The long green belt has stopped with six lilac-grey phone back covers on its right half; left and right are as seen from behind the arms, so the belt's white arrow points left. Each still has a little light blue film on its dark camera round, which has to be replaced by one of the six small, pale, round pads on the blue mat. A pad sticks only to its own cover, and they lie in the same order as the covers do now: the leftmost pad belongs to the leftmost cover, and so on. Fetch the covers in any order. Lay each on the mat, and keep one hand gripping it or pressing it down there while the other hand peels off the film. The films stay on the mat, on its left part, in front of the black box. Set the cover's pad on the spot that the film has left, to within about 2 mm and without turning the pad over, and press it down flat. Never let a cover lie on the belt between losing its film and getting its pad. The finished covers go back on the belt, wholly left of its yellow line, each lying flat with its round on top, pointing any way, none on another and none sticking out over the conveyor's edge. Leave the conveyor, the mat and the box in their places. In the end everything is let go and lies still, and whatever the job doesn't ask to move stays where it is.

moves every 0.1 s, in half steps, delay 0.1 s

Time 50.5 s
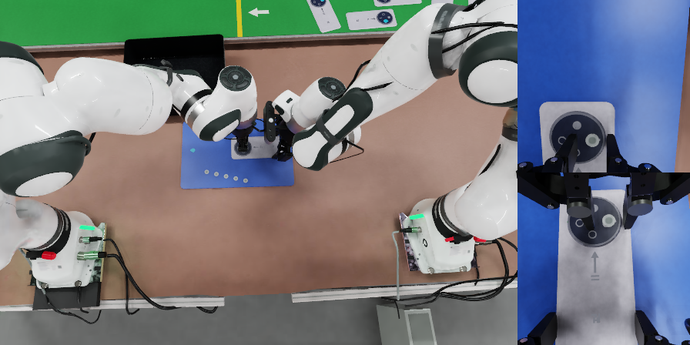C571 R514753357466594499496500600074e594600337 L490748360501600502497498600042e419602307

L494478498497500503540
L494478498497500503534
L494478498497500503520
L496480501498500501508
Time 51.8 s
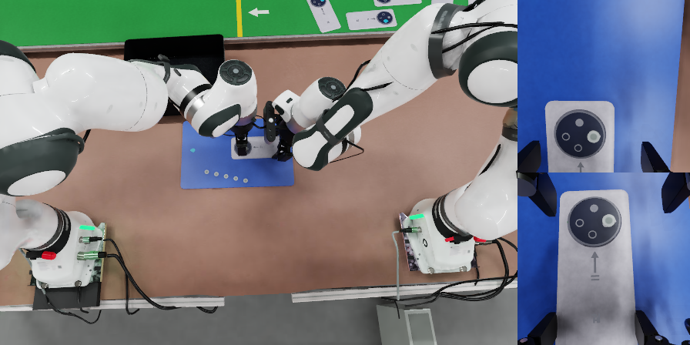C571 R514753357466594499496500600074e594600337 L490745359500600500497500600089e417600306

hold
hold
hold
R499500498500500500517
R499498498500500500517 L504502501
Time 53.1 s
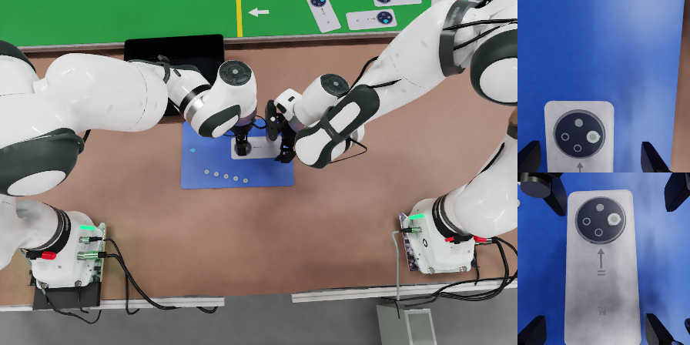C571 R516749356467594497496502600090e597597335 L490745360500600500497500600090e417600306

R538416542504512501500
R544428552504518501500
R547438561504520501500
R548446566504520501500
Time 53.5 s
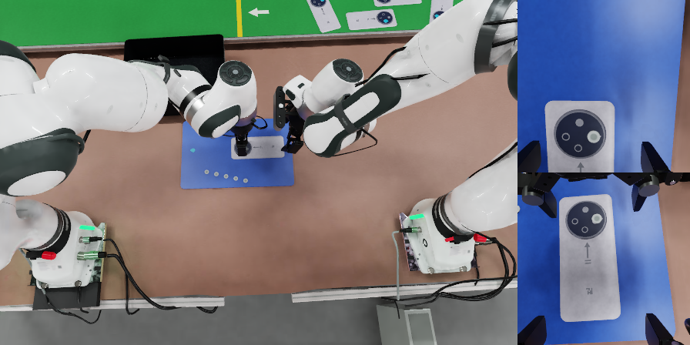C571 R523739362467594500504502600090e606591329 L490745359500600500497500600090e417600306

R546450567504520501500
R542452566503518503500 L508500500
R539450567503518503500 L515500500499500504500
R539450569505518504500 L532502497500500506500
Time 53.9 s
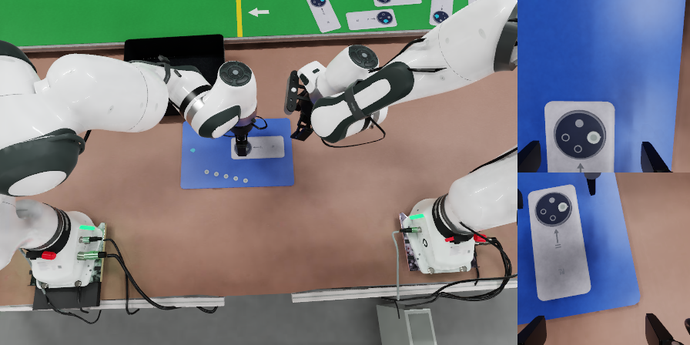C571 R530735371468595503514502599090e610588325 L490745359500600500497500600090e418601306

R538450571505518504500 L549504495499500510500
R536452572506520502500 L565508491498498516500
R534454572504520501500 L573510492499496518500
R529458575503522503500 L576514496499496518500
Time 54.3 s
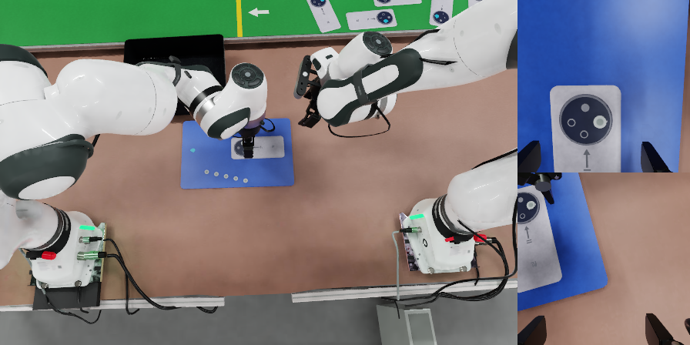C571 R536732379468595506523501597090e612586323 L495745357497600500498500600090e421603306

R525460580503524503500 L573516498501496519500
R519462586503524503500 L560522502500496516500e560568486
R516464590503526503500 L549526503500496515500e556566485
R511466593503526503500 L534528505501496511500
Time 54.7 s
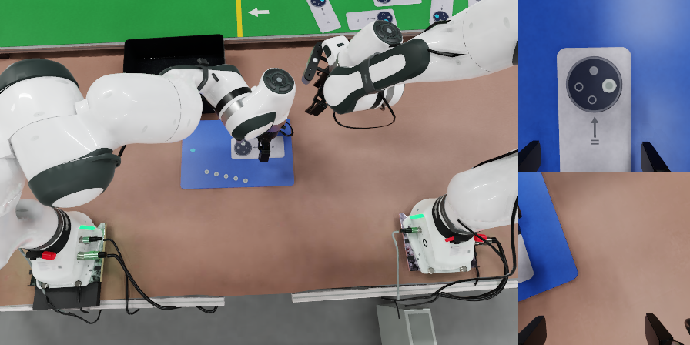C571 R543730389470595511536501593090e614586323 L505748356488599500499499600090e429612305

R509470594503526503500 L525528501498494506500
R503476594501524502500 L518520497495494503500
R498482595501524502500 L509512496496492501500
R494486596501524504500 L507502496494492500500e512516487
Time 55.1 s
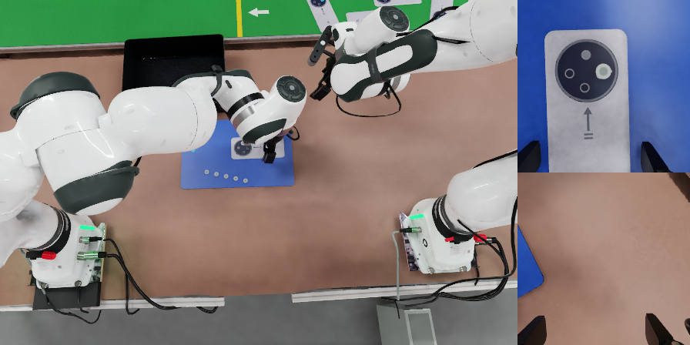C571 R548727400472595516548499588090e615586324 L507753357486599503500497600090e433617303

R491492597501524504500 L507496496494492500500e511512484
R491498597501524504500 L508494494494494500500
R493500600501524504500 L508494492494496500500
R495500600501526504500 L509496490494498500494
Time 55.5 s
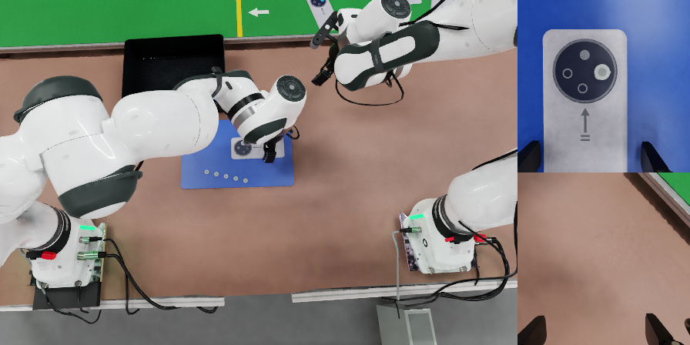C571 R551726409474595519558499582090e615587327 L507753357486599502498497600090e434618302

R494500602501526504500 L508496492494498500494
R496498603501524502500 L507498496496498501491
R496498603501524502500 L505498497
R496498603501524502500 L502500499498500499494
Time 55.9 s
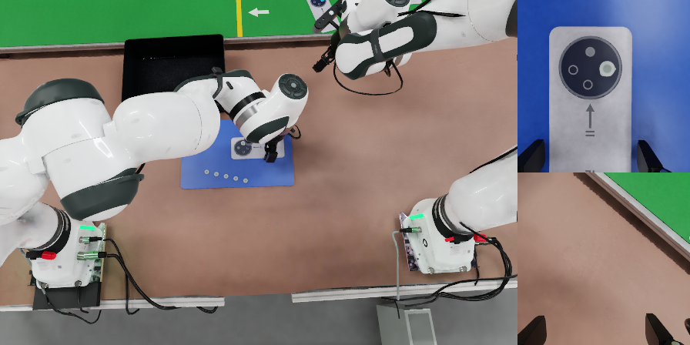C571 R554726422476595523569500572090e614590333 L508752356486599500497500600080e434618301

R498498603501524502500 Le506506485
R498500603502524501500 L498500499500500500493e504504485
R499500606502524501500
R499500606504526501500 L498500499500500500483
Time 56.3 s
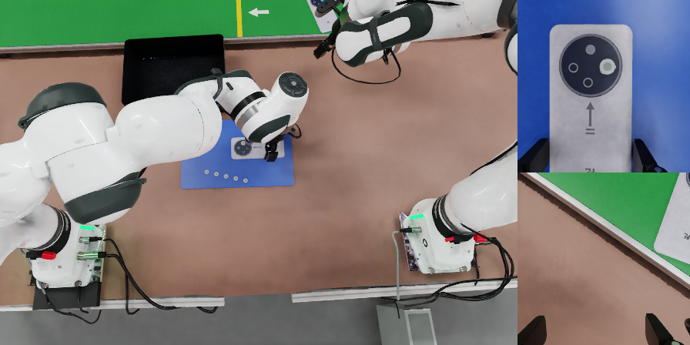C571 R556726432479595525578501562090e613593337 L508752357486599500497500600074e435619300

R499500606504526501500 L501500498500500500487
R502502604504524501500 L498500501498498499487
R502502604502524501500 L498500501498498499487
R503502607502524499500 L498494501e501498490
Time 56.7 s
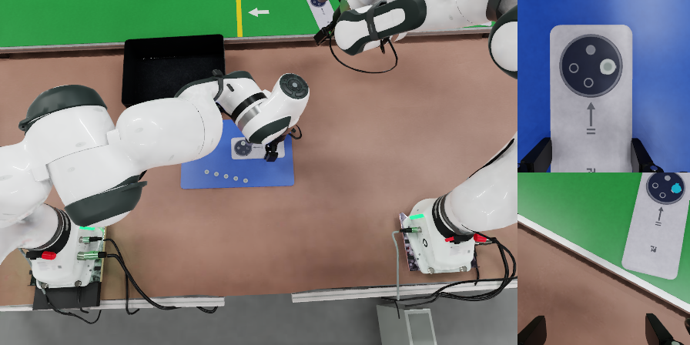C571 R558726442482594528585501552090e611596341 L508752356486599500497500600073e435619299

R505504607502524499500 L498488499e499496489
R505508607504524499500 L498470499
R507512606504524499500 L501454498
R508516598504520499500 L501428496
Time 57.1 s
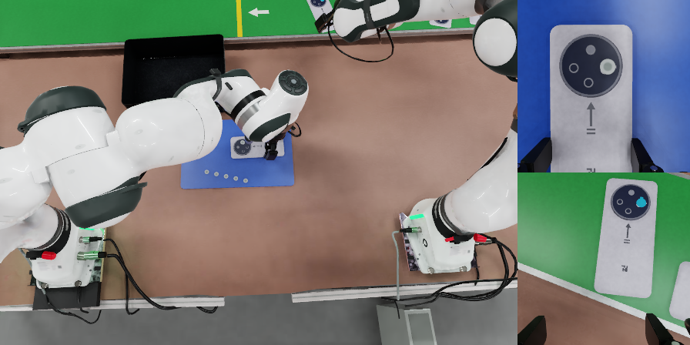C571 R561727453486595529591501541090e609600346 L508751357486599499496500600073e435619299

R507516587504516499500 L500410494
R501512569504510499500 L496416493
R495508555503508497500 L491418493
R492502543503504497500 L487428494
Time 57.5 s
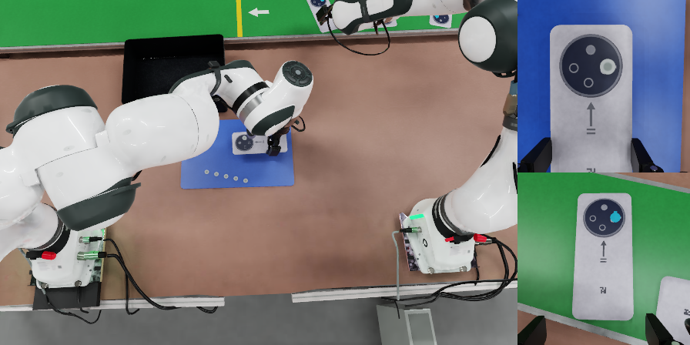C571 R564729461488594531594502533090e608604350 L510742357486599499496501600073e433616297

R491498539 L485438496
R492498537504502499500 L484444498
R495498534 L482452499505502504490
R495500534 L481458501505504504490e482474484
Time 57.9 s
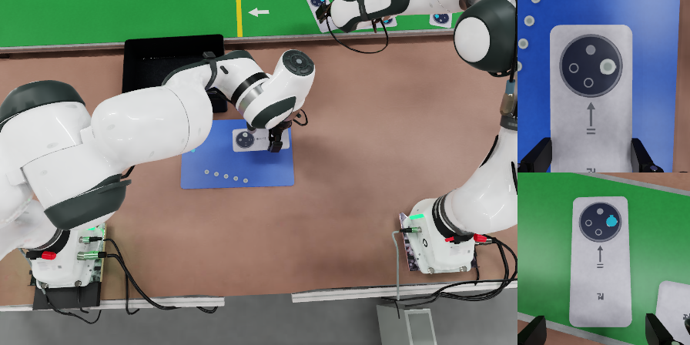C571 R564730463489595530595501531090e607605351 L511734356488599497495502600073e431612297

R493500531 L481462501505502504490e484476483
R491498531 L481464501505502504490
R491498531 L482464497
R491498531 L485464496
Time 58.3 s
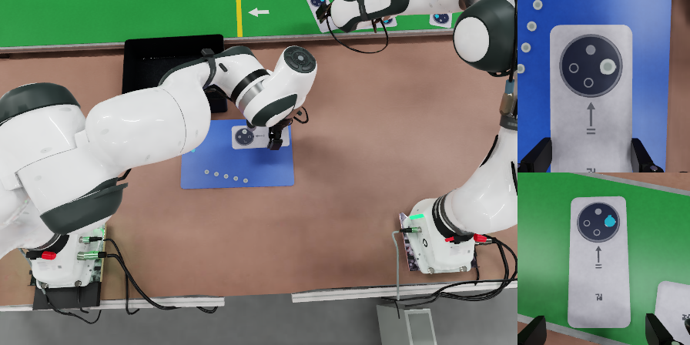C571 R564730464489595531595501531090e607606352 L510730357487599499496501600073e430611295

R492500527 L484468498
R495502519 L484474498
R497502510 L482480497
L482484497
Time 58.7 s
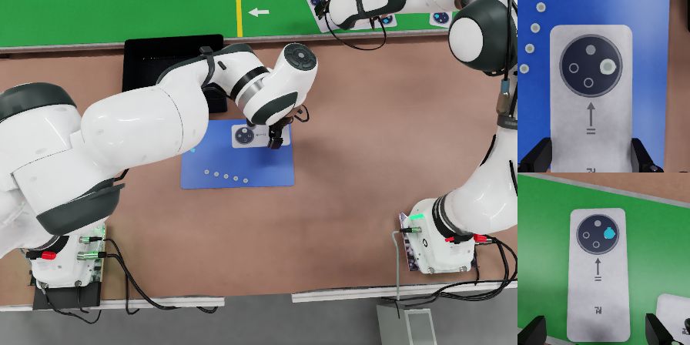C571 R563730467489594532595501531090e606608353 L510728357487599499496501600073e430610295

L482484497
R501496496 L482486499
R504496495 L484488498
R502496494 L488492499
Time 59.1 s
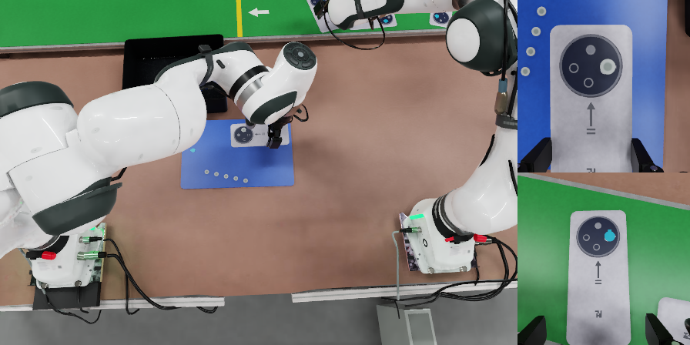C571 R563730468489594532595500531090e606608353 L509727357487599499497501600073e429609295

R502496494 L494498498
R502496494
R502496494 L504504501
R502496494 L506504502
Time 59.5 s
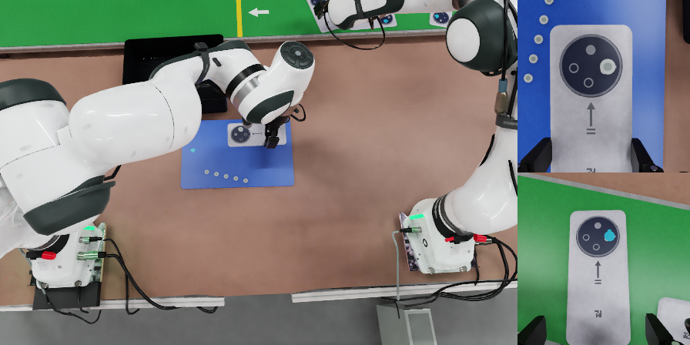C571 R563730468489594532595500531090e606608353 L508726356486599499497501600073e427607295

R502496494 L506504502
R502496494 L505504504
R502496494 L505504504
R502496494 L505504504
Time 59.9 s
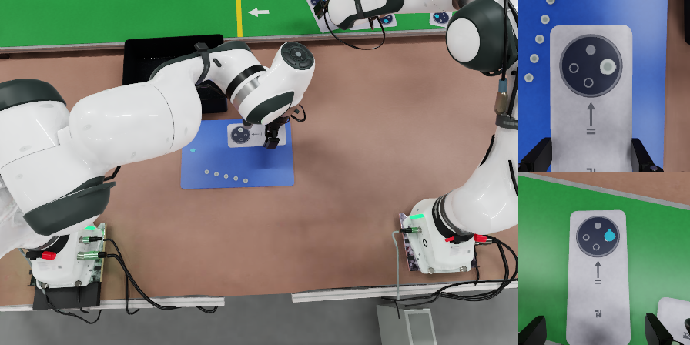C571 R563730468489594532595500531090e606608353 L508726356486599499496500600073e427607294

R502498494 L505504504
R502498494 L505504504
R501500496 L505504505
L503504505
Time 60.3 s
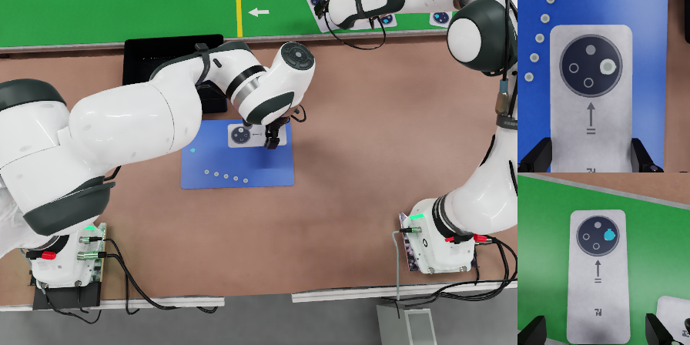C571 R563730467489594532595500531090e606608353 L508726356486599499496500600073e427607294

L503504505
L503504505
L501502504
L501502504
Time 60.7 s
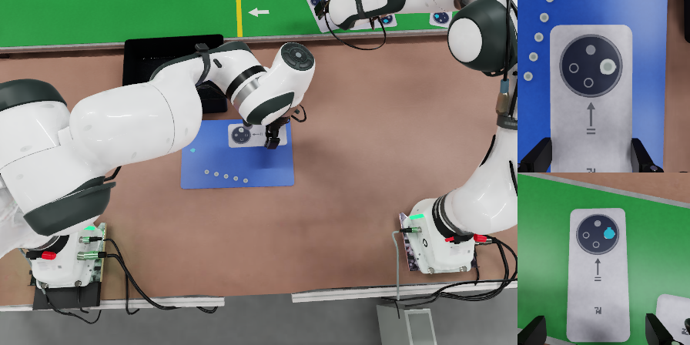C571 R563730467489594532595500531090e606607353 L508726356486599500496500600073e427608294

L503500503
hold
hold
hold
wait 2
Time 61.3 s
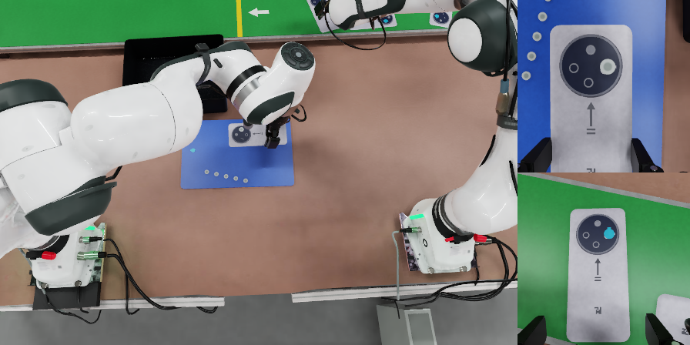C571 R563730467489594532595500531090e606607353 L508726356486599500496500600073e428608295

hold
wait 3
R499506502 L496484499
R499512502 L494470500
R499528502500502500500 L476460510499506502490
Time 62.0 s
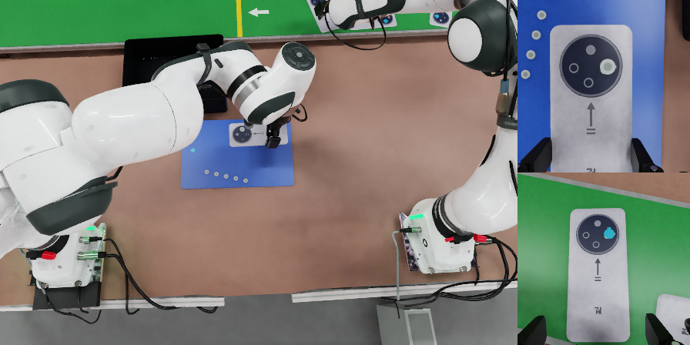C571 R563730467489594532595500531090e606608353 L509726357486599500497499600073e428608295

R497544503 L459454522499510502490
R497554503 L438460528498514501490
R496560507 L425468531496518499490
R497556512 L413478527494520498490
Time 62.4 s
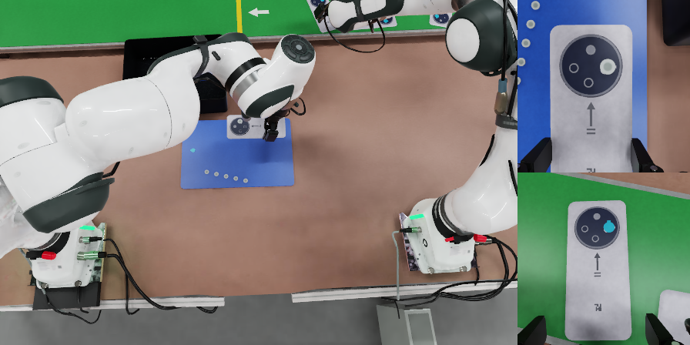C571 R564733466490594531595500530090e605609354 L506722362485599503500497600073e426607295

R497548512 L410486524494522498490
R496536513 L412490523495522496490
R496526515 L417492522495522496490
R494518515 L419492523495524495490
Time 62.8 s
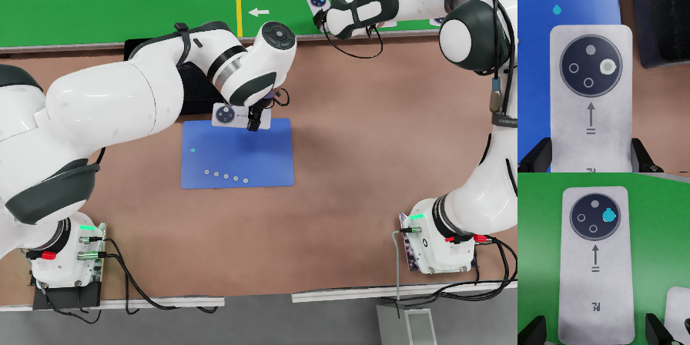C571 R564739465490595531595500530090e604611355 L495721368484599503508498600073e422602297

R493514517 L419490523495524495490
R493514517 L418490525495524495490
R493512517 L417490522495522495490
R493512517504502501494 L419490523495522495490
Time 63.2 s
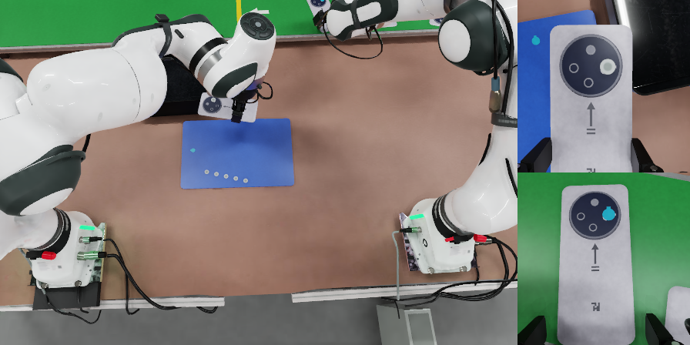C571 R564739465490594531595500530090e604612356 L486721375484599504518499598073e418599300

R494512515502500501494 L419490521497522495490
R497510512502500501491 L419492521497524495490
R498506508 L422492519495524495490
R501502504500500500494 L422492519495524495490
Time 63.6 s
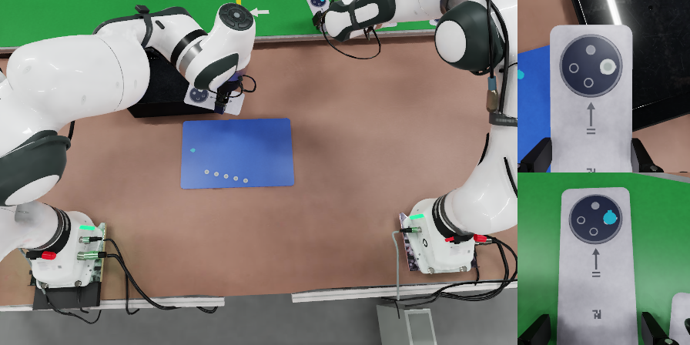C571 R563741467490594532595500530081e604613357 L474721382484599506528499596073e413596302

L421492521495522495490
R502496499500500500493 L421492521495522495490
R503498497 L424492520495522495490
R504498495498500499483 L424494520496524493490
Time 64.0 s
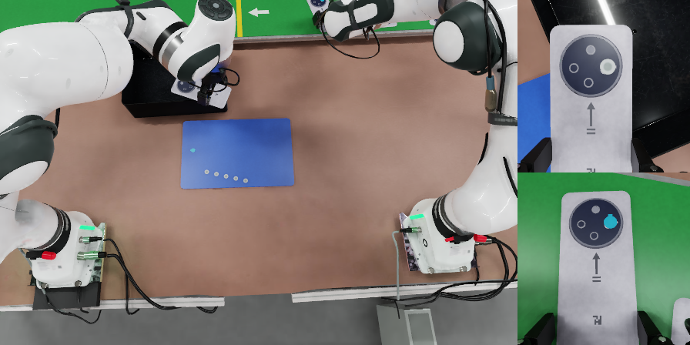C571 R563741468489594533595500530076e604614357 L465721388484599506535500594073e409594304

R504500495498500499486 L426494521498524493490
R504500495498500499487 L424494518498524493490
R504500493498500499487 L424494518496522493490
R504494493 L427494517496522493490
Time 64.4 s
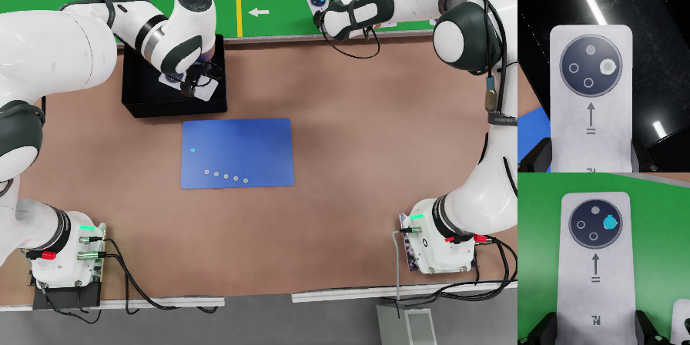C571 R563741468489594533595500530074e604614357 L455721395484598508544500590073e406592306

R504490495 L426494519496522493490
R504478493 L428494519497524495490
R504464493 L429494517497524495490
R504444495 L429494517498524493490
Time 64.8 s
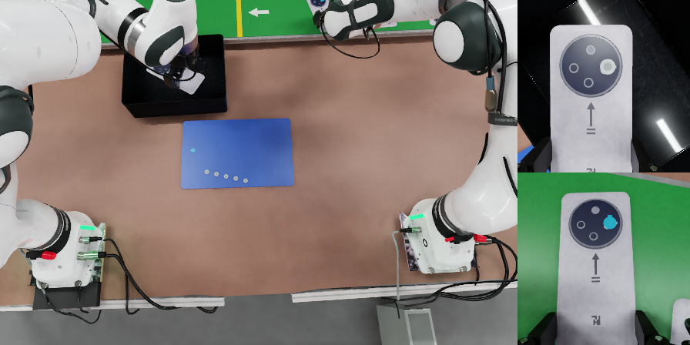C571 R563740468490594533595500530074e604613357 L444721402485598508553501585073e402591309

R504426495 L431494518498522493490
R504426495 L429494517496522493490
R504434493 L431494518496524493490
R505454491 L431494518498524493490
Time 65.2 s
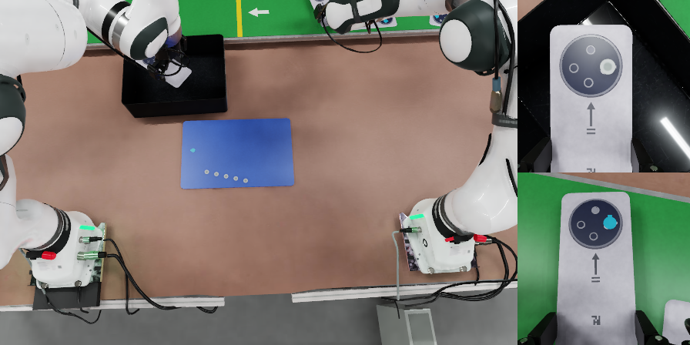C571 R562733468489594532596501530074e605611355 L435721407485599509559501580073e399590311

R507474490 L432494518498524493490
R508486488 L432496518498522493490
R508490488 L432496518498522493490
R505490489 L434496519498522491490e451484511
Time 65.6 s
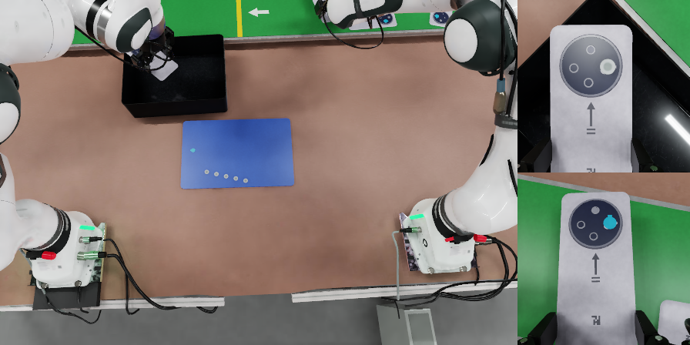C571 R562730468489594532596501530074e605609354 L425721413486599510567502574073e396590313

R505488489 L434496519498522491490e451486511
R505488491 L437496518498522491490
R505488491 L439494516498524491490
R504492493 L443494517498524491490
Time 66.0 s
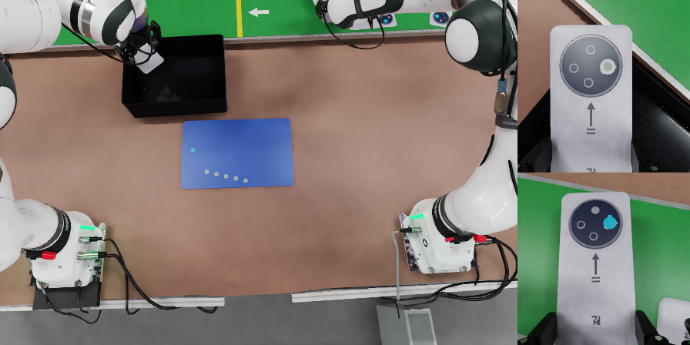C571 R563730468489594532596501530074e605608353 L413721420487599511573503568073e394590317

R501496496 L447494518498522491490
L449494519498522491490
L450494521499520489490
R499504502 L451496526499520489490
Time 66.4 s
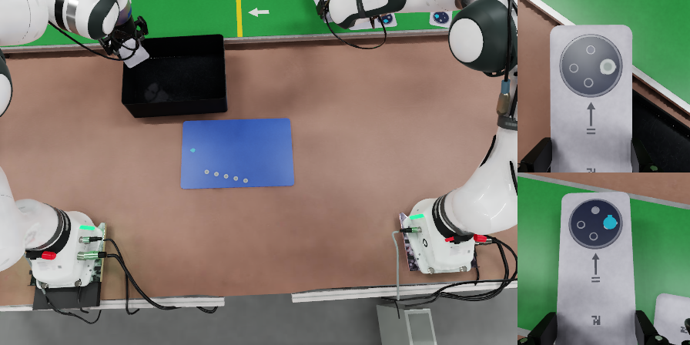C571 R563729467490594532595500530074e606607352 L401721426487598511581504559073e391590320

R497504503 L452496530499520489490
R497502503 L451498532499520489490
R497502503 L450500536500520492490
R497502503 L450504538500520492490
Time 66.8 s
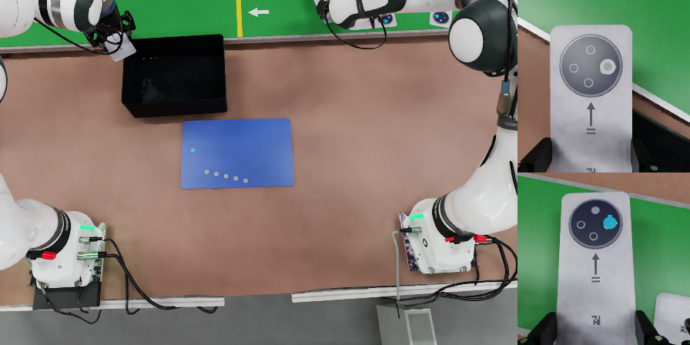C571 R563729467490594532595500530074e606607352 L393719430490599511585503552073e388590322

R497502503 L449506540500520494490
R497502503 L449510542500520494490
R497502503 L448510544501518496490
R499502504 L446510543501518496490
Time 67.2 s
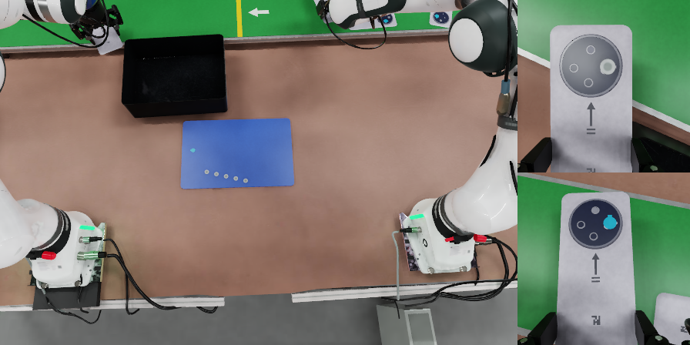C571 R563729467490594532595500530074e606607352 L384719436492599512590502544073e386591325

R499502504 L448510545499518496490
R499502504 L448508545500520494490
R499502504 L446508545500520494490
R499502504 L446508543500520494490
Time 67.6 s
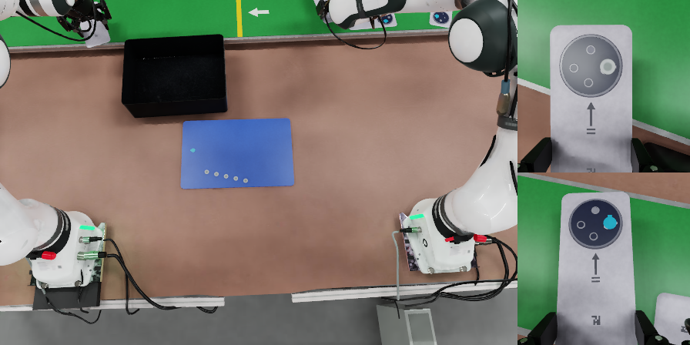C571 R563729466490594532595500530074e606607352 L373719443493599514594502534073e384594331

R499502504 L447508541498520493490
R499502504 L449506542498520493490
R499502504 L449506542497518495490
R499502504 L448506544499518496490
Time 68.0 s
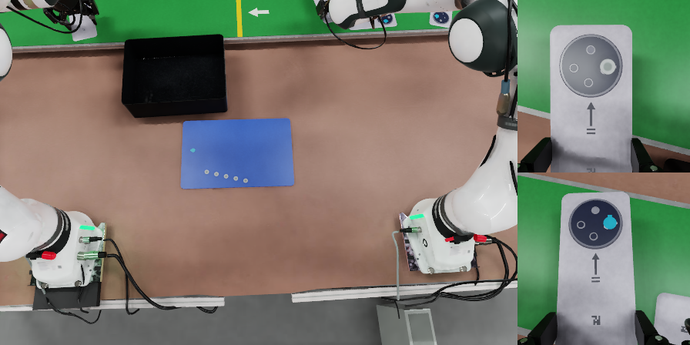C571 R563729466490594532595500530074e606607352 L362719449494599513597503526073e382597336

R499502504 L450506544500520494490
R499502504 L450506546500520494490
L450506546500520494490
L450512546500520494490
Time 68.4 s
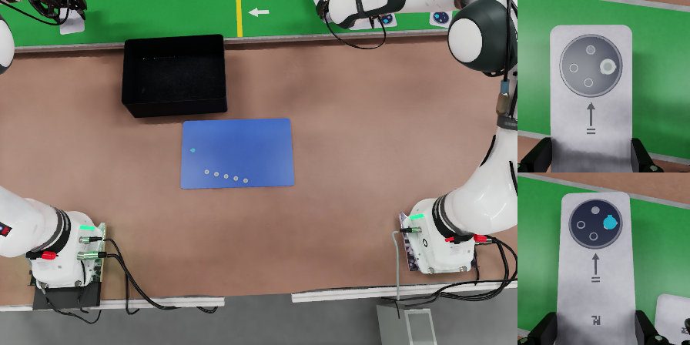C571 R563729467490594532595500530074e606607353 L354720454494599514598503518073e379600340

L450518546500520494490
L456534544500518494490
L461546541500516492490
L476562533500512492490e477546545
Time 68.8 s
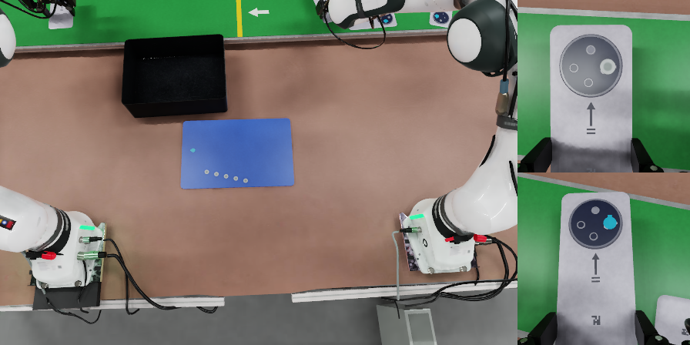C571 R563729467490594532595500530074e606608353 L345722460496599513599503510073e376604346

L489568526500510494490
L498554520502508494490
L503546518504506495490
L508536515505504495490
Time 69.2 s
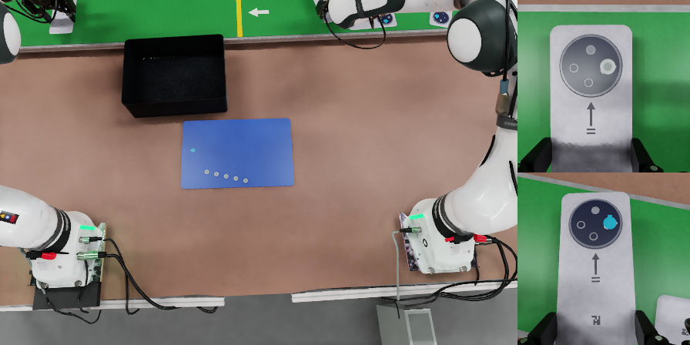C571 R563729467490594532595500530074e606608353 L341731462497599511600503506073e373610351

L509532513506502493490
L507524510506502493490
L506520510505502495490
L504518509505502495490
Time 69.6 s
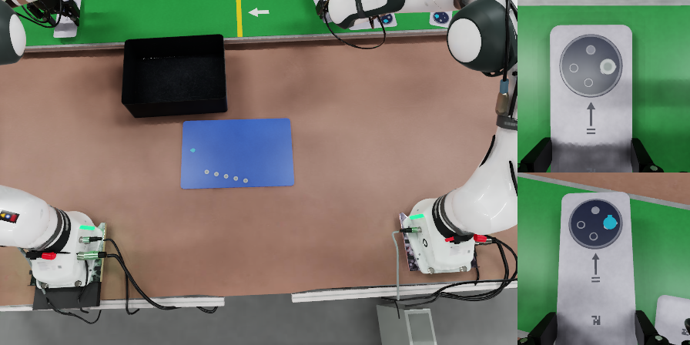C571 R563729467490594532595500530074e606608353 L341736462497599511600502505073e373613353

L506518510505502495490
L506518510505502495490
L505518512505502495490
L505518512505502495490
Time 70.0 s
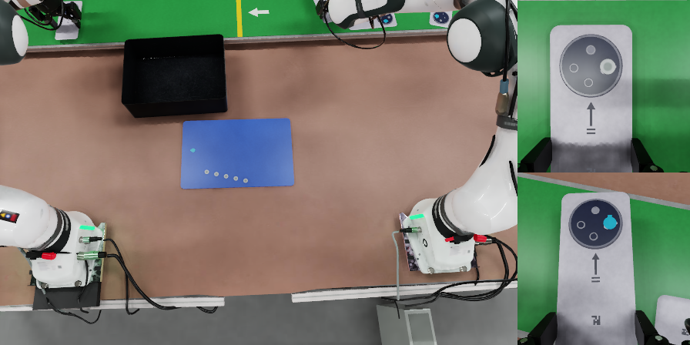C571 R563729467490594532595500530074e606608353 L341738462497599511600502505073e373614354

L505512512507502496490
L506508510507502496490
L504506509505502495490
L504506507505502495490
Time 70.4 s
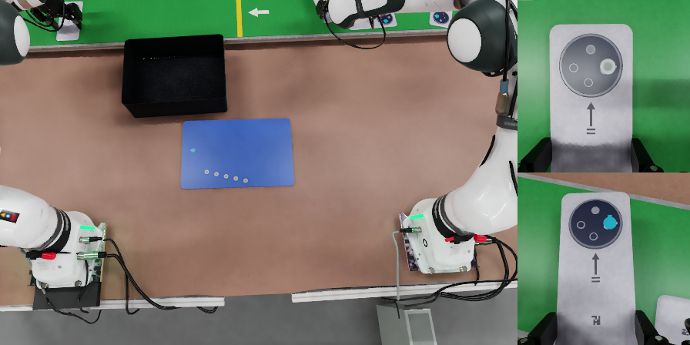C571 R563729467490594532595500530074e606608353 L341740463497599511600503505073e373615355

L504504507505502495490
L504504507505502495490
L503504505504502495490
hold
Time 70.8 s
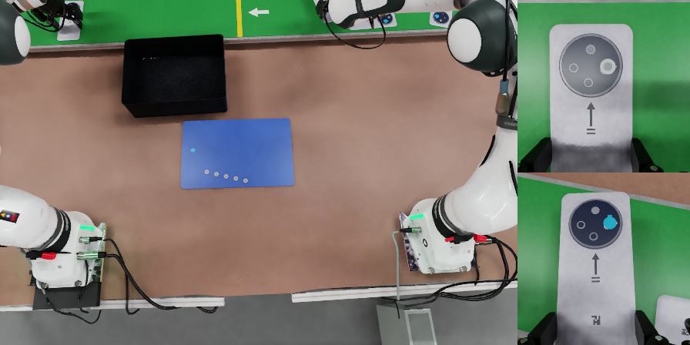C571 R563729467490594532595500530074e606608353 L342740464498599513600501505073e373615355

hold
hold
hold
hold
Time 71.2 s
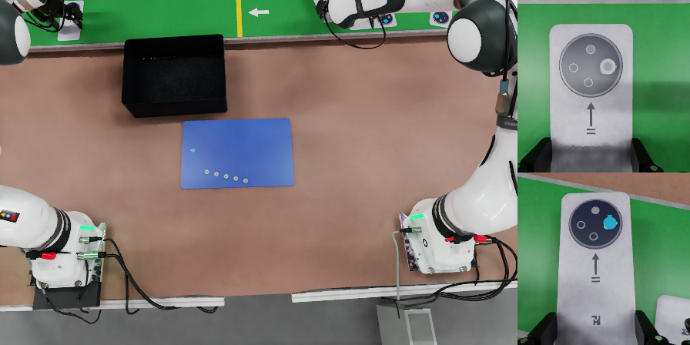C571 R563729467490594532595500530074e606608353 L342740464499599513600500504073e373615355

R496498491500498500490 L502498501500500500517
R494498484500496500490 L502498501500500500517
R485496465500488500490 L502498499500500500517
R478494444500482500490 L502496499500500500507
